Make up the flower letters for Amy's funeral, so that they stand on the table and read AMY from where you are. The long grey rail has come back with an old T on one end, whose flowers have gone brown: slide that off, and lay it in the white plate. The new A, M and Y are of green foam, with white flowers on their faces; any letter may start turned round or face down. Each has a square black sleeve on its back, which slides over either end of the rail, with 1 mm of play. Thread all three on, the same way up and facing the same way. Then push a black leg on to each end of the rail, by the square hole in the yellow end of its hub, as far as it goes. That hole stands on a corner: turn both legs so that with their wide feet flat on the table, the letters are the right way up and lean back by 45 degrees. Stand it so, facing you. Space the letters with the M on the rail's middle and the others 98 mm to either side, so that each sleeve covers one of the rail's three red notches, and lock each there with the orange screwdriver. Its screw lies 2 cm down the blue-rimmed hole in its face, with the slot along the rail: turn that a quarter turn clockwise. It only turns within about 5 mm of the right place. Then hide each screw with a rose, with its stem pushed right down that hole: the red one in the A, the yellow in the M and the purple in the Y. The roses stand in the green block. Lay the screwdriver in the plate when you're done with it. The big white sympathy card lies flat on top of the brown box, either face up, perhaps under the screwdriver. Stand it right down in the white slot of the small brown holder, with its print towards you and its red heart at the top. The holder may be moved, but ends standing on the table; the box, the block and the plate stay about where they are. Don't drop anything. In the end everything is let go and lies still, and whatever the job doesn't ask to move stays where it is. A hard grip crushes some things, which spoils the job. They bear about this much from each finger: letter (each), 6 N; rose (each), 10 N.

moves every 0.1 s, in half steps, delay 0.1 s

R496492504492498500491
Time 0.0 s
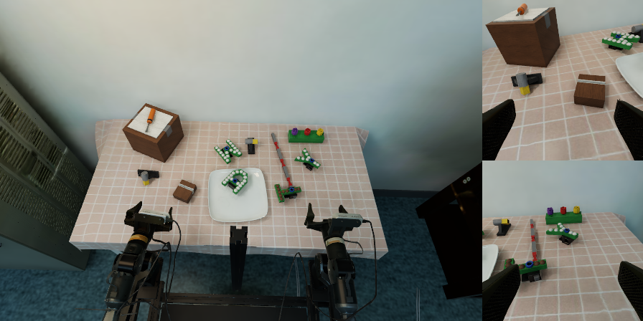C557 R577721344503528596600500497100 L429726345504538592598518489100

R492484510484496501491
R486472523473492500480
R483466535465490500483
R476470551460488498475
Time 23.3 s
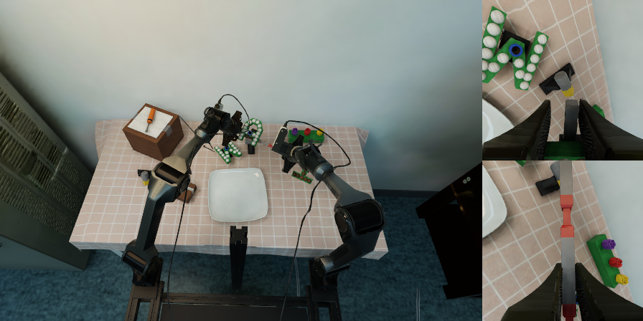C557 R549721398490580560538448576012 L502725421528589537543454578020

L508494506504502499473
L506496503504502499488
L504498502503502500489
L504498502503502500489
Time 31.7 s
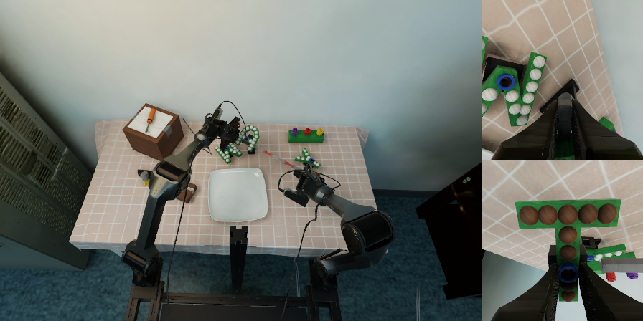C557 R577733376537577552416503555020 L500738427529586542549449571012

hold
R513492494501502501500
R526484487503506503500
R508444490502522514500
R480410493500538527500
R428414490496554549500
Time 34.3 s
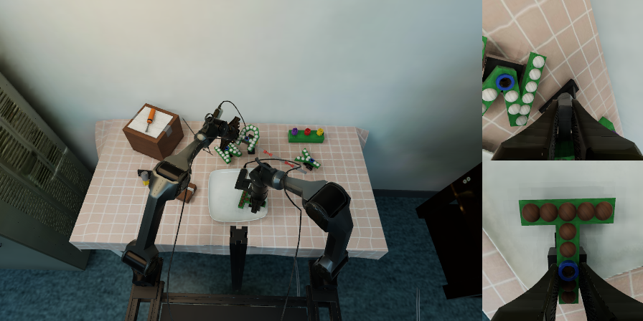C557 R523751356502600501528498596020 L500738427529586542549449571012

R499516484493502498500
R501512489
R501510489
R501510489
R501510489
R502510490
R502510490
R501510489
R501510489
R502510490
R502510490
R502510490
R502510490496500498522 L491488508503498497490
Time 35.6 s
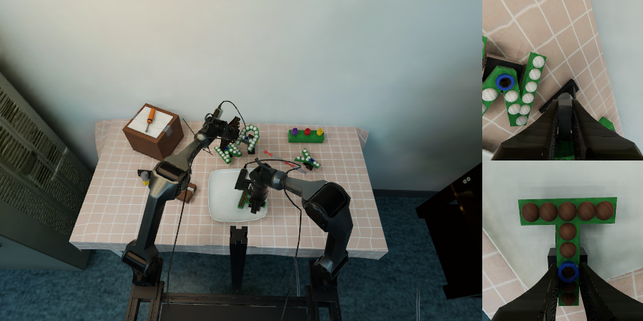C557 R523751356502600501529499596020 L500738427529586542549449571012

R502510490496500498522 L482476516504496496490
R503510489494500497512 L469456528506494495490
R504504496 L454436539509490492490
R506482497 L439418543510488491490
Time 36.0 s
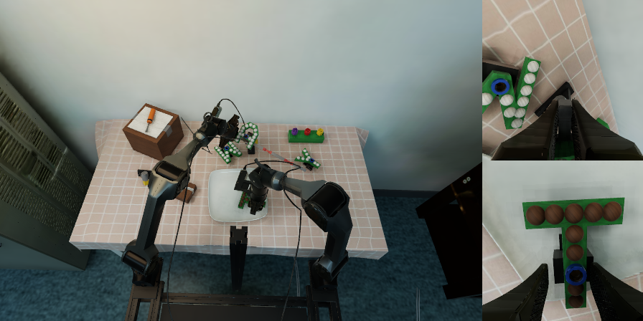C557 R522752355502600499529500596042 L496732433529583547545444570012

R504458499 L432412541510488491490
R500428506501502499500 L429406538512488489490
R492400515506502503500 L426402535512490489490
R462412568520516519523 L425402531512490489490
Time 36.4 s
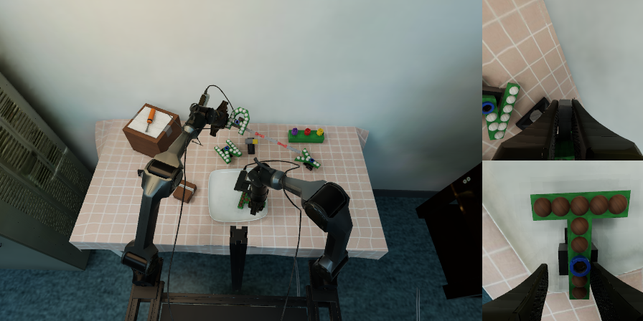C557 R522747353504600496530503595042 L487720440530578555539438568012

R437438612531530531523 L425404525512490489490
R425464644536540540532 L433412518510492491490
R423480665540546544522 L439420513510492493490
R428480674543548547524 L452436506507494493490
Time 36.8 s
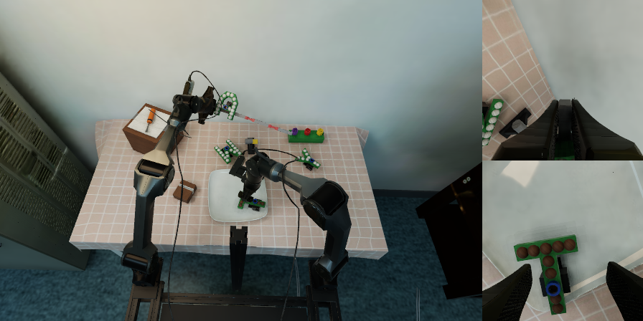C557 R511745370488599510548497588084 L476706445530572562532431565012

R432476678543548550515 L462448502506496495490
R445466677543546550507 L477466499
R454458675542544549500 L487480495
R469452647538536541500 L495488494
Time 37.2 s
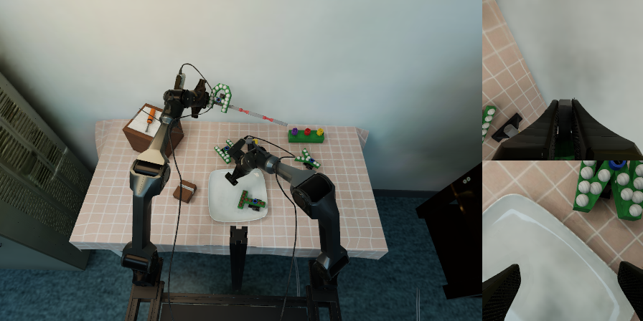C557 R500748395471590533570496571099 L471701447530570565530429563012

R479448622532530535500 L496490493
R491450582523518522500 L496490493
R496452552518508514500 L496490493
R500452533514502506500 L496492493
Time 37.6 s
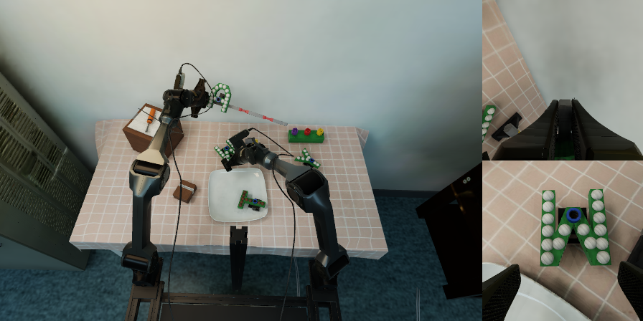C557 R497748407465582545579500561099 L471699446530570565530429563012

R500454527513500505500 L497496497
R502454528513500505500
R502454528514500503500 L499506499
R502460523511500503500 L500504500
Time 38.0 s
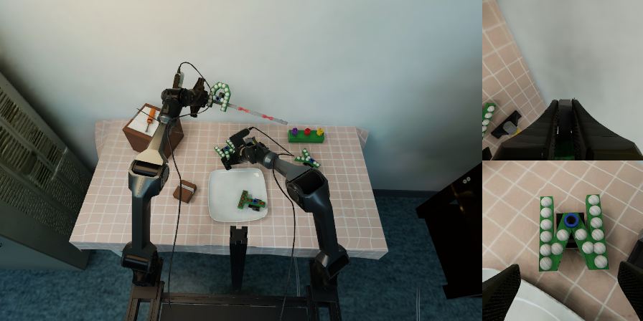C557 R497746409464581547580500560099 L471699446531570565529428563012

R501470513508500503500
R501478507506498500500
R501486504
R501494501
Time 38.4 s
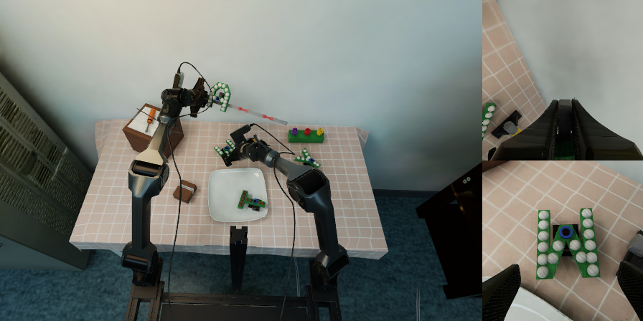C557 R497743411463579549580499561099 L471699446531570565529428563012

hold
hold
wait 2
R488516514501500501500
R477532529503498503500
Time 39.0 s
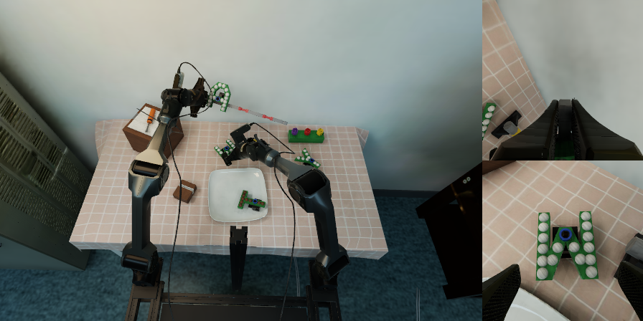C557 R496742412463579549579499561099 L471699446531570565529428563012

R470546538
R468558540503498503500
R472556531
R475548526
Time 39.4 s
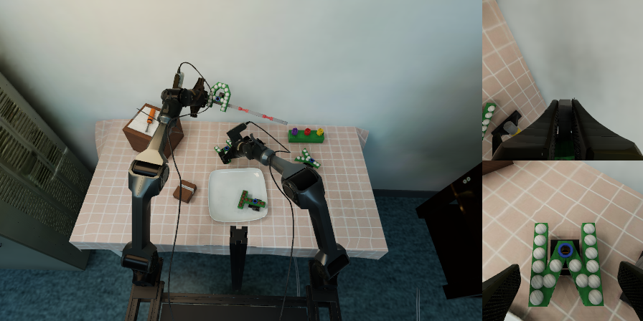C557 R492749419462577551578497562099 L471699446531570565529428563012

R482538519
R485530513
R488522505
R491516502
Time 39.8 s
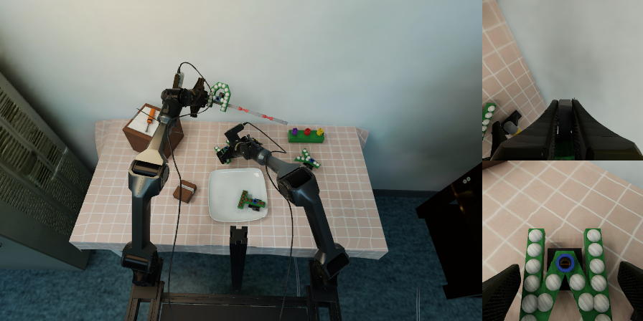C557 R490752421462577551578497562099 L471699446531570565529428563012

R494514500497500503481
R493514498497500503481
R494516497497502500490
R496516498
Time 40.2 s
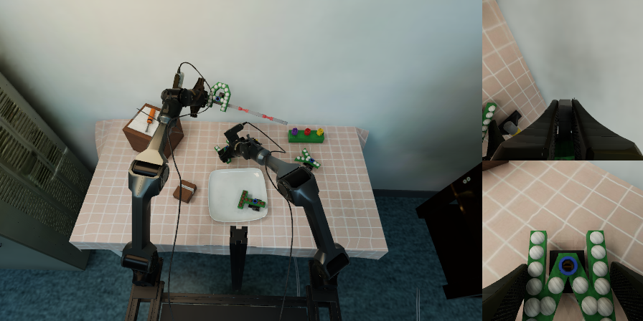C557 R490752421461576551578498562081 L471699446531570565529428563012

R497514497
R500514497
R500514497
R500512497
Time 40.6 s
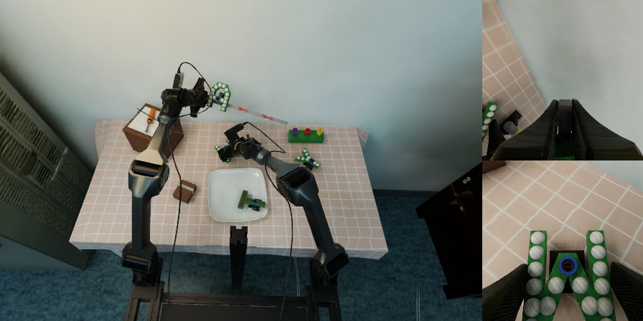C557 R490752422461576552579499561081 L471699446531570565529428563012

R502512496
R502512496
R502510496
R502510496
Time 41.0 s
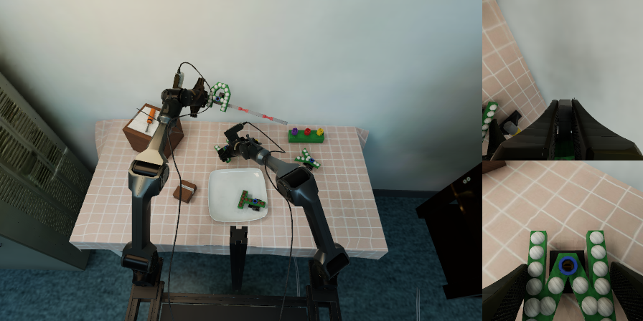C557 R490752422461576552579498561081 L471699446531570565530429563012

R502510496
R502508496
R502508496
R502508496
R502506496
R502506496
R502506496
R500506497
R500506497
R500504497
R500504497
R500504497
R500504497
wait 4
R504478499 L498486507507500496490
R509454498500496497500 L498470513516500494490
R546430494512486481500 L492444524529498490490
R584406491524476464500 L487418531540494485490
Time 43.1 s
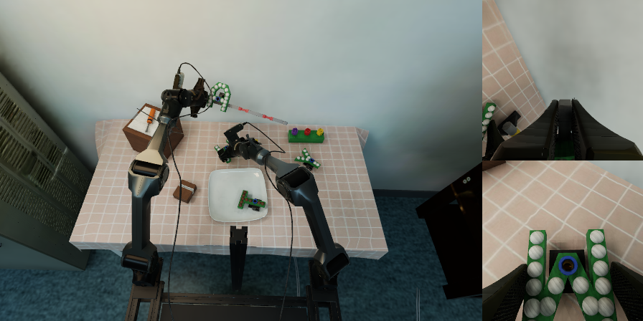C557 R491753419463579549577496564081 L471698447532567567529426561012

R622388489538464449500 L476396536552488483490
R647374495549456441500 L469386537558484480490
R657368511557444429500 L477426540552482483490
R656374526560434421500 L488468543545480486490
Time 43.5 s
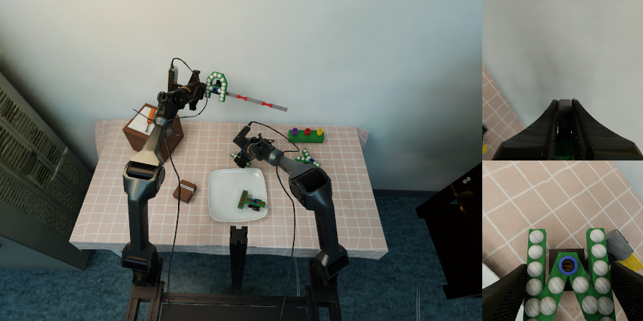C557 R516745413480584551550464579081 L468685454532544584518410541012

R650382539559428411500 L509516540534480490490
R645390546554424405500 L530546535530484491490
R637390546548424402500 L551564524529490493490
R631390540543424399500 L555568515530492494490
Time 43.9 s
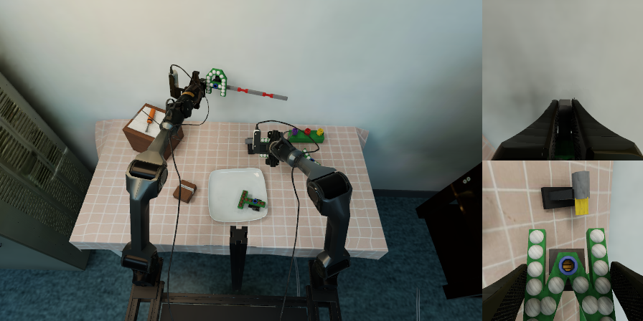C557 R544736417500578562484439578081 L470692461525529592510404527012

R626390531537424396500 L559560503531496493490
R622390524530424394500 L563550492534500493490
R614392515523426392500 L569542478534504490490
R609392509518426389500 L572540469534508490490
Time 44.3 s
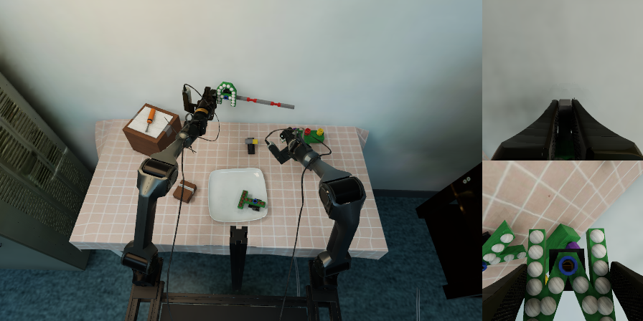C557 R566728420516569571422464552081 L480705461525515596508401513012

R596396504513432393500 L570532461532512490490
R585400501510436399500 L566528456530514491490
R544412506509454427500 L553514460526512493490
R508424512509468454500 L544506465522510491490
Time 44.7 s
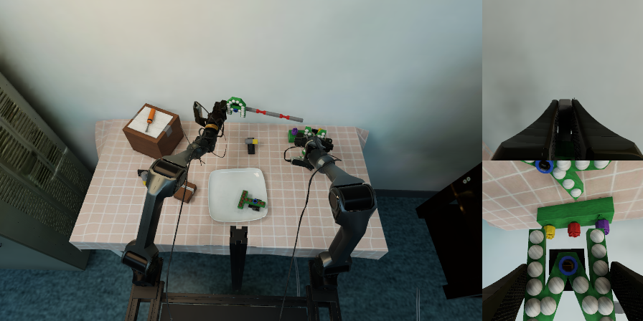C557 R581720419526558577403520517081 L491713455531500595504400499012

R491432514512482481500 L528496477516508494490
R488438511513490494500 L516488485512506495490
R494438511516496499500 L510486491507504496490
R495438510515496502500 L507486493506502497490
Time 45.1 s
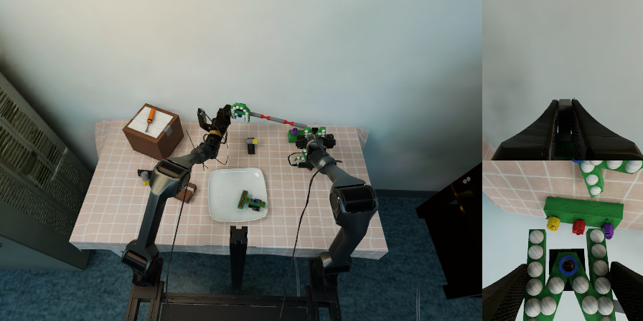C557 R579720419525558578404526511081 L493714453533497594503400495012

R497438511515498502500 L506488495506502497490
R498440510515498502500 L506488495506502497490
R497448508514498503500 L506490495
R498464507510498502500 L506494495
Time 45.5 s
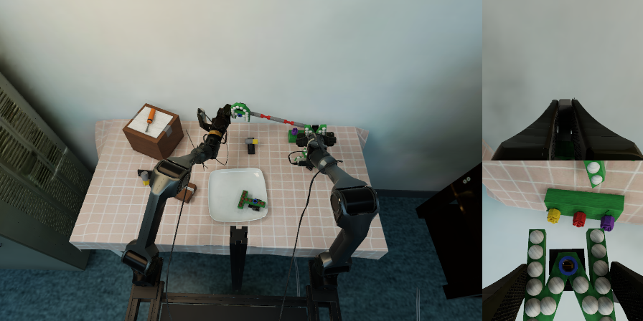C557 R579713420524554581404526512081 L493712453533494594502400493012

R497482506 L504496496
R497494503 L501498499
hold
L500496500
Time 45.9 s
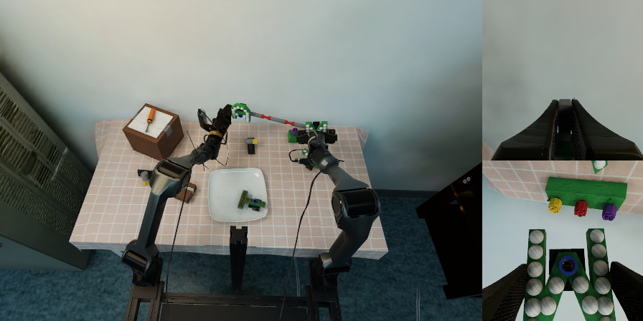C557 R579712421524552582404525512081 L494712452534494594502400493012

hold
hold
hold
R497488497503498500500
R496476496507496499500
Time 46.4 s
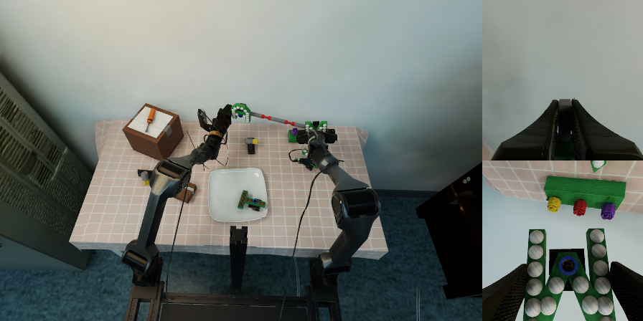C557 R579711421523552582404525512081 L494712452534494594502400493012

R493472495509494498500
R490476495507494496500
R492490494
R496500496
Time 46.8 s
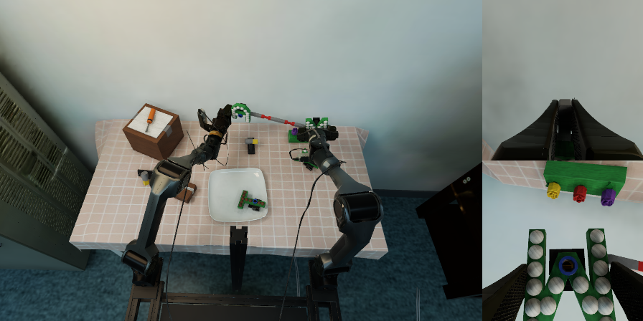C557 R578705421521547586404525510081 L494712452534494594502400493012

R499506496
R497508497
R497508497
R497508497
R497506497
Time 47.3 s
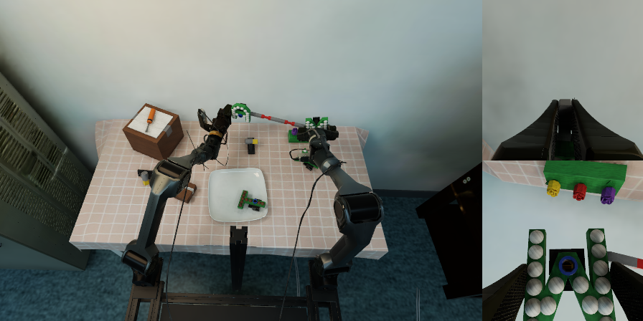C557 R578706421521547586404525510081 L494712452534494594502400493012

R497504497
hold
hold
hold
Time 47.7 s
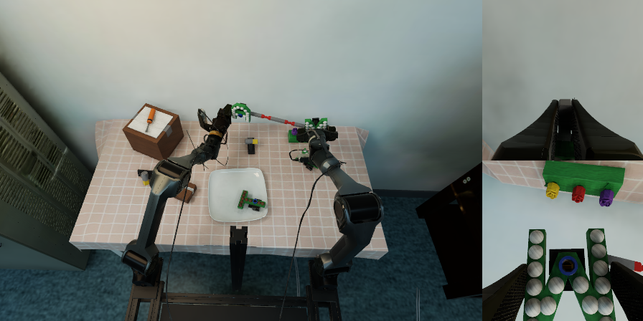C557 R577706420521548585404526509081 L494712452534494594501400493012

hold
R499500501494500503500
R496502501489500502500
R491500502491500502500
R490498507
R491498508
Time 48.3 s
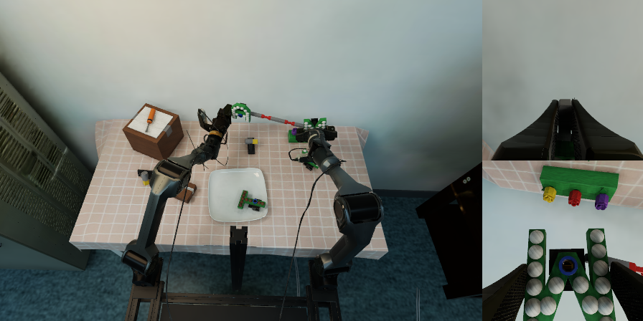C557 R575706420519551584403525507081 L494712452534494594501400493012

R494500508
R497504506
R496508504
R496512501
